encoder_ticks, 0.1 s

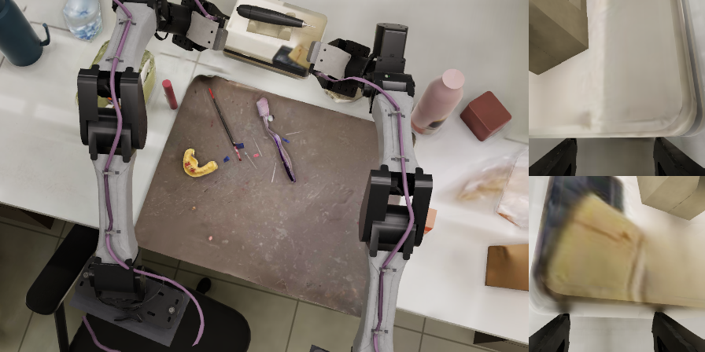R joints 17 150 127 -28 -42 -73, 566 56 76, 26 78 -57, 89 3 45, 48. L joints 17 142 118 -46 48 109, 555 271 84, 44 -64 -63, -83 -2 -56, 44. Camera -32 -49 1208, 28 10 -96, 37 -93 1
2237,3754,3498,1729,1568,1222,48,2245,3658,3396,1521,2595,3294,44

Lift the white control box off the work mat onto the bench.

2269,3774,3521,1788,1521,1219,48,2218,3677,3410,1540,2681,3312,43
